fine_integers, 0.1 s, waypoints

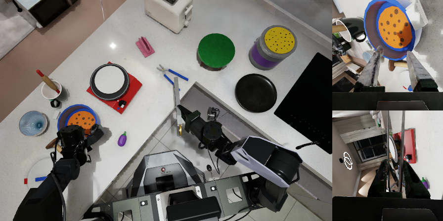R 371 -58 183, 83 49 -27, -34 4 -94, 26. L 354 350 142, 54 24 -81, -75 -30 -59, 46. Camera 206 25 933, 23 -4 -97, -17 -98 0
37131,-5827,18317,-15319,11014,-5734,2585,35404,34957,14164,-21338,14346,-4422,4582

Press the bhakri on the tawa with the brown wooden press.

37207,-5844,18305,-15345,10944,-5722,2448,33024,40275,13124,-18444,18338,-2549,4536
